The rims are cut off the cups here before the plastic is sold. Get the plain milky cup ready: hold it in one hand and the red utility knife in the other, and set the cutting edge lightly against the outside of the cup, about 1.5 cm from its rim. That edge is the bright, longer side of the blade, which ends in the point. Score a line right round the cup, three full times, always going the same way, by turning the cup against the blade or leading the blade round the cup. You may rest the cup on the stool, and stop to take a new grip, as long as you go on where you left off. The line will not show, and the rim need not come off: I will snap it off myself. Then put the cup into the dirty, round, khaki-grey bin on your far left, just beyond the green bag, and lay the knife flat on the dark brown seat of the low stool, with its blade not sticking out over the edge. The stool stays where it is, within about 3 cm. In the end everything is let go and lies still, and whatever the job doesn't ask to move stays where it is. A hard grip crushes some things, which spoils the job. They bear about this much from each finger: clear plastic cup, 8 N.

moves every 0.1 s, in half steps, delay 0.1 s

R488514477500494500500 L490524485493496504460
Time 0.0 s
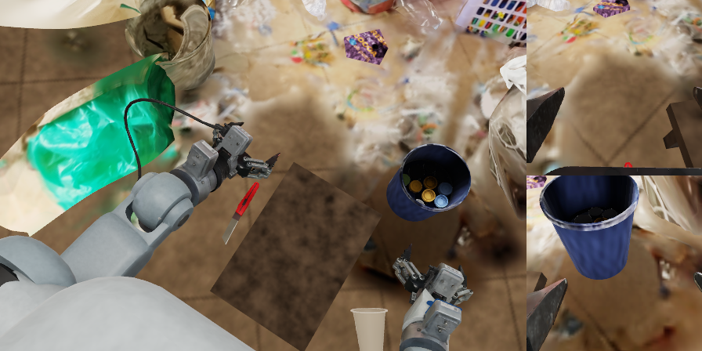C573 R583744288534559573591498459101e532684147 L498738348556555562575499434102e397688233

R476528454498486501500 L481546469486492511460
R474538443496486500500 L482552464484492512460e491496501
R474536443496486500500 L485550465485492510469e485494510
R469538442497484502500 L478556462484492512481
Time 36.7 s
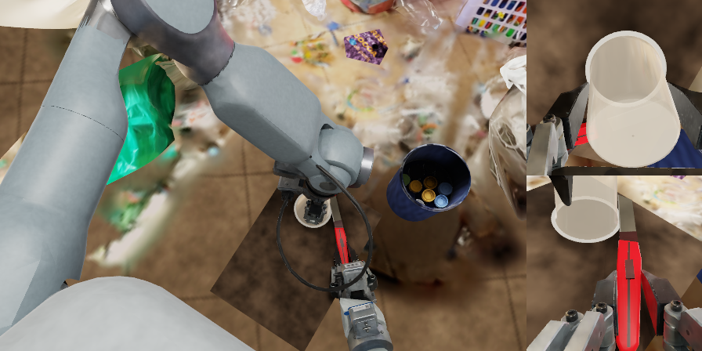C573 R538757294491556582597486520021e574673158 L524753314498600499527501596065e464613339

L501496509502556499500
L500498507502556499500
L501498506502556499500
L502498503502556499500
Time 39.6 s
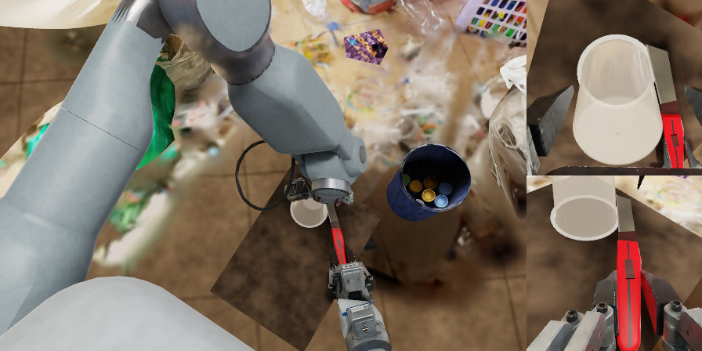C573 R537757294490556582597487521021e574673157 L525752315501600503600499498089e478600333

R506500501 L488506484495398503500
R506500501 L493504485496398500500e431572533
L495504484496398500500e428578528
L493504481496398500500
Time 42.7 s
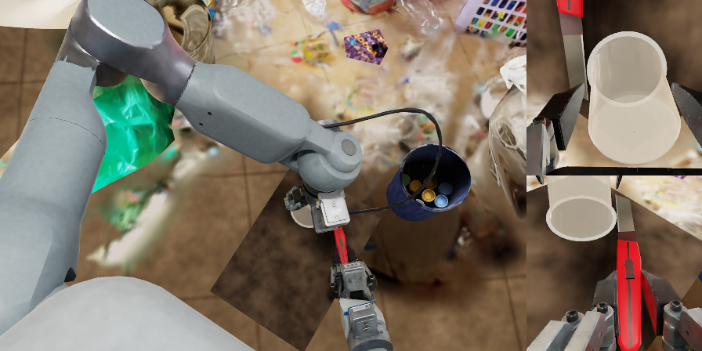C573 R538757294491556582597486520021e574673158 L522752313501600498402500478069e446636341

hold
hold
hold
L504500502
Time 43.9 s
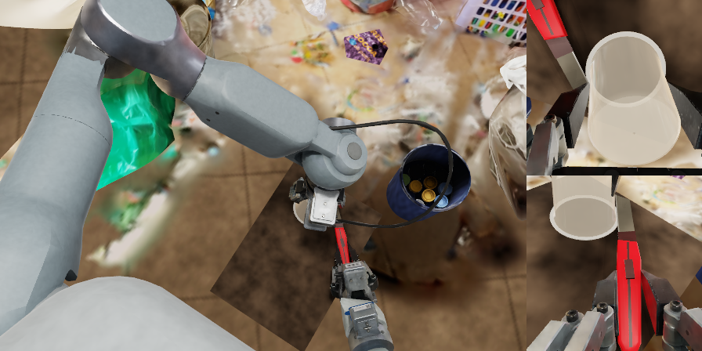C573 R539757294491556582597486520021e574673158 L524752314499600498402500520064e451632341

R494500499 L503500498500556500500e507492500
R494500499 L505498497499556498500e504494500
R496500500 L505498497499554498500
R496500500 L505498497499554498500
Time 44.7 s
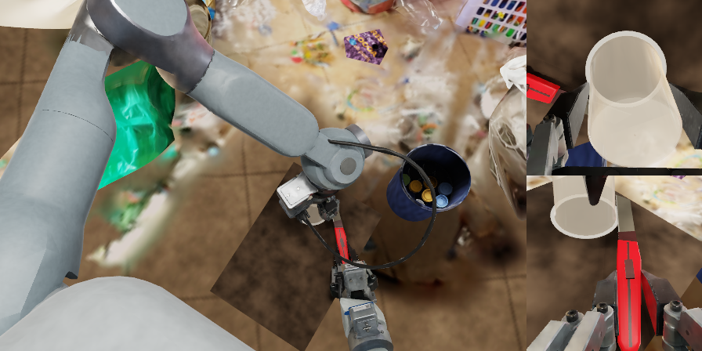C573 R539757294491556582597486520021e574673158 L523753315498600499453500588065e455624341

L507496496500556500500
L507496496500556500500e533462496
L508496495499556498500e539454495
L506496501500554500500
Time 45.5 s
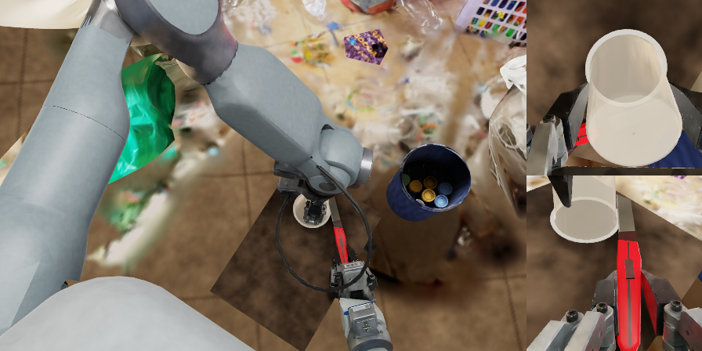C573 R538757294491556582597486520021e574673158 L524753314498600500528501596065e466612339

L505496504502554499500
L506496501500554500500
L506496499500556500500e538464478
L506498501501556497500
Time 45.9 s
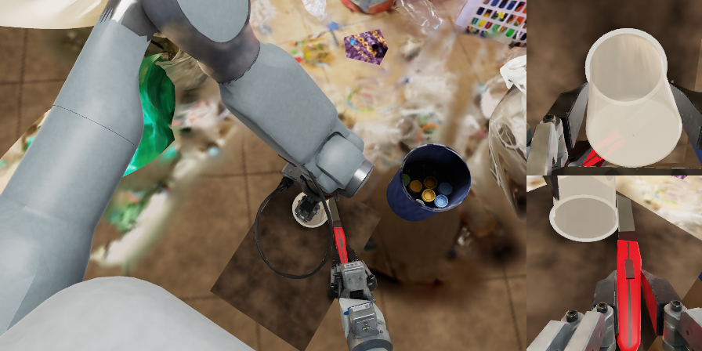C573 R538757294491556582597486521021e574673158 L524753314497600501563501577065e474604335

L507498503501556497500
L504496500500556500500
L506496501500556500500e500498500
L505496504502556499500e486506508
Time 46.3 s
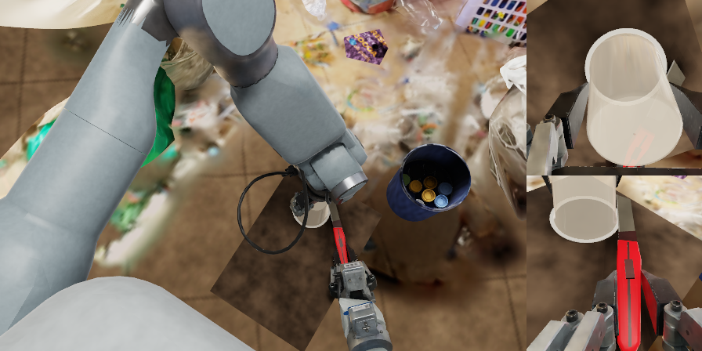C573 R538757294490556582597486521021e574673158 L524753314498600501589501545065e480599331

L508498497498552497500
L509498492498554497500
L506496499500556500500
L504496500500556500500e498500501
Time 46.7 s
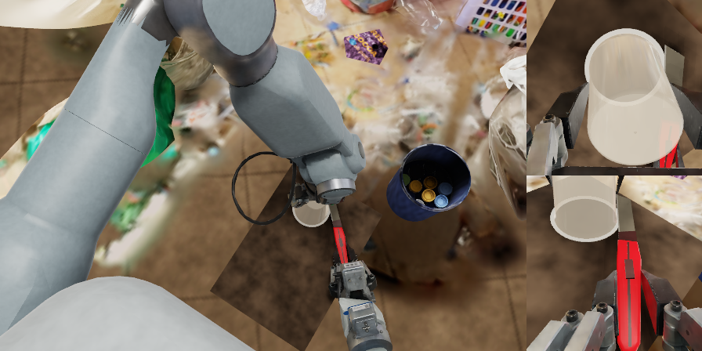C573 R538757294491556582597486520021e574673158 L524753314499600501600500506065e480599331

L507498503502532499500e487508510
L506498499499506498500
L507498496
L508498497
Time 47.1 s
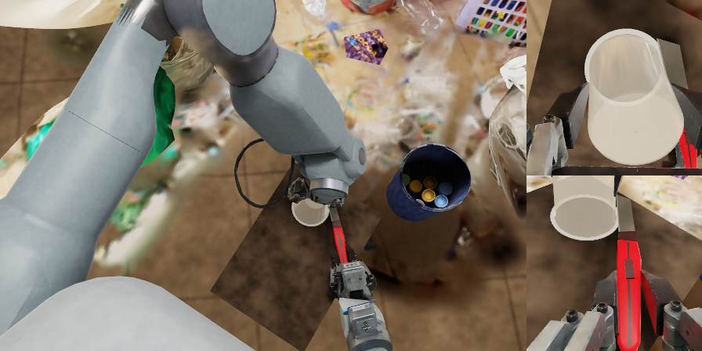C573 R538757294490556582597486521021e574673158 L524752314499600502599501487065e480599331

L508498497
L508498497
L506498499
L504498500
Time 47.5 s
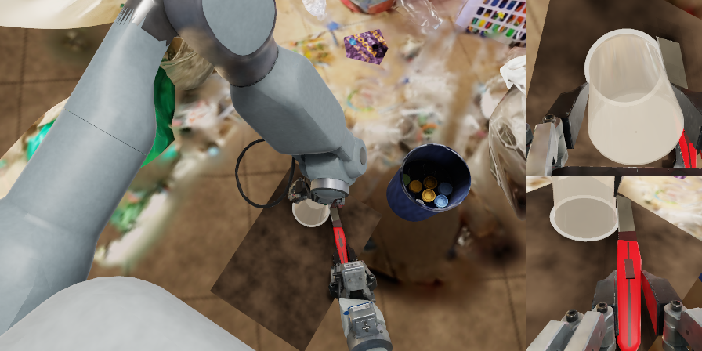C573 R538757294491556582597486520021e574673158 L524752314499600502599501487065e480599331

L504498500
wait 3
L497500499500496500525
L489500497500494500525
L487502498500496500519
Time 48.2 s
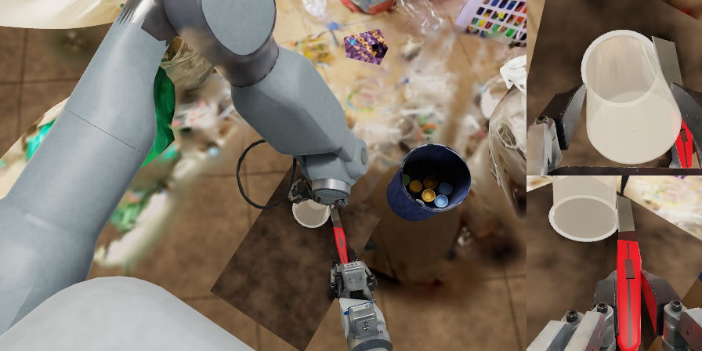C573 R538757294491556582597486521021e574673158 L525752314500600502599500488078e480599331

L485504498498494501505
L488504500499492503500e483512511
L487504498499452503500e460532527
L492504495498412501500
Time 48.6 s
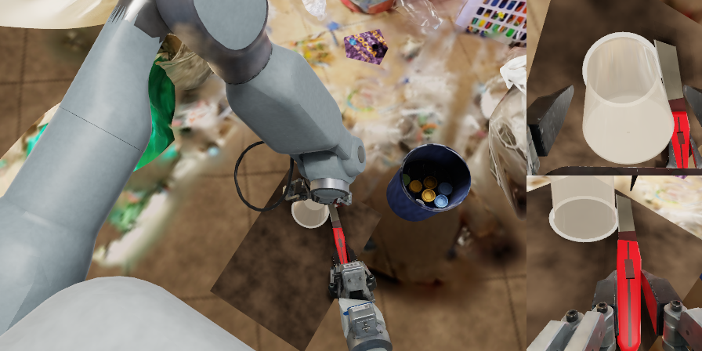C573 R538757294490556582597486521021e574673158 L525752314500600502600499504089e475602334

L489504493498396501500
L493504488498398501500
L492504486497398502500
L493504488496398500500
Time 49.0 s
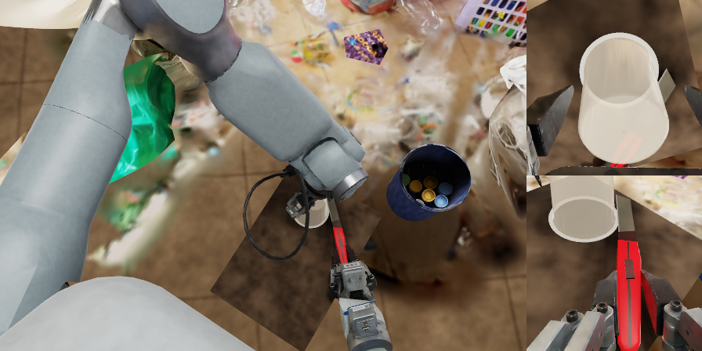C573 R538757294491556582597486521021e574673158 L524752315499600503576499566089e466610339

L494504490497398499500
L491502501502392503500e502498499
L483504503500380504500e486518504
L483504499499372506500
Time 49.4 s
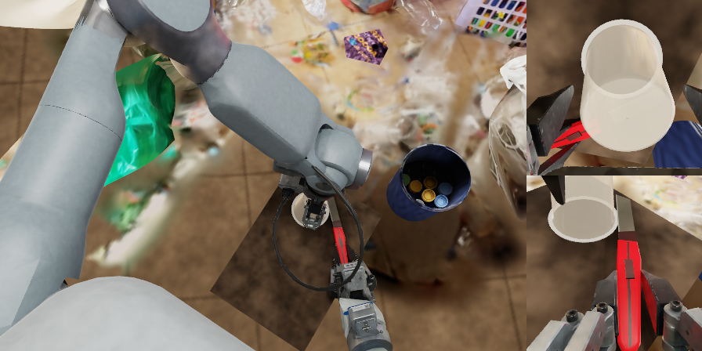C573 R538757294491556582597486521021e574673158 L525752314500600500521500598089e461615340

L480504498499366506500
L478506495499366506500
L478506495497372507500
L485504491496388505500
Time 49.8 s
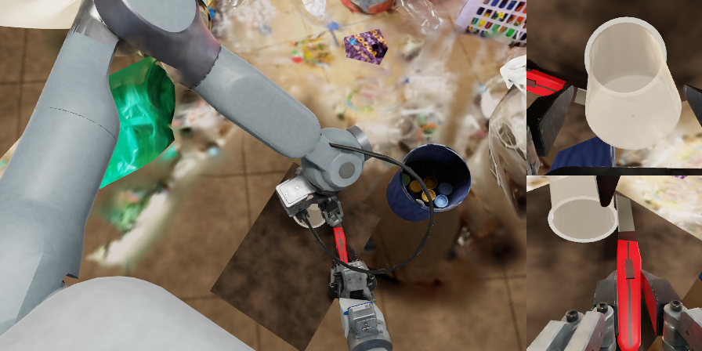C573 R538757294491556582597486520021e574673158 L524752315500600500440500580089e457621341

L496504493498396501500
L496504493500398500500
L493504493498398501486e459560495
L494504490497398499486e455564492
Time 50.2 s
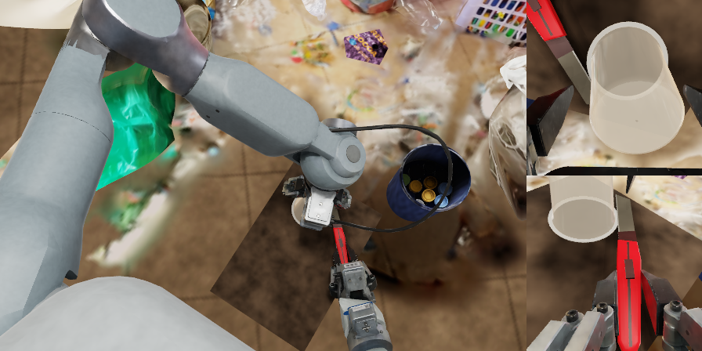C573 R538757294491556582597486520021e574673158 L523752315500600500401500513088e452629341

L495506489497440499490
L496504490497486499500
L497502492
L496504493
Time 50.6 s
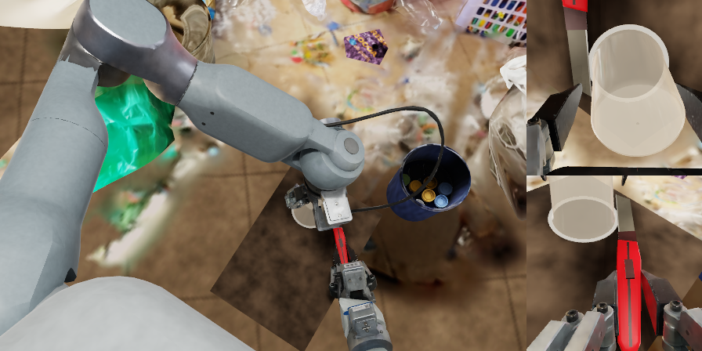C573 R538757294491556582597486520021e574673158 L523752314501600499402500478076e447636340

L496504493
L496504493
L495504496
L495502496
L496502498
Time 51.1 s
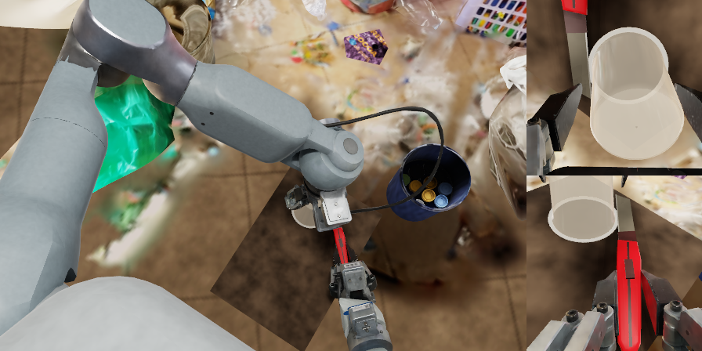C573 R538757294491556582597486520021e574673158 L523752314501600498402500478076e447636340

hold
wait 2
L499500498
L501500497
L501500497500500500486
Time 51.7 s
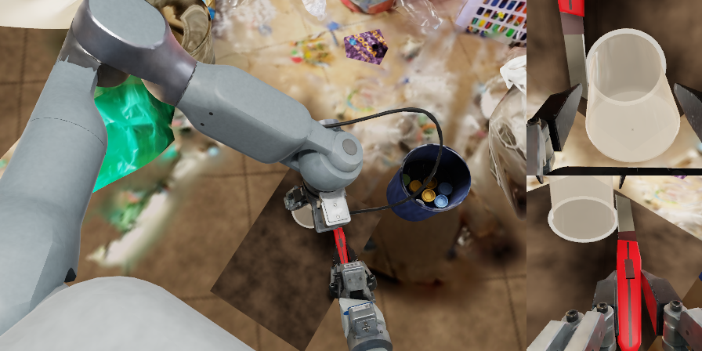C573 R538757294491556582597486520021e574673158 L523752313501600498402500479076e447636340

L501500497500500500486
L501498497500500500489
hold
hold
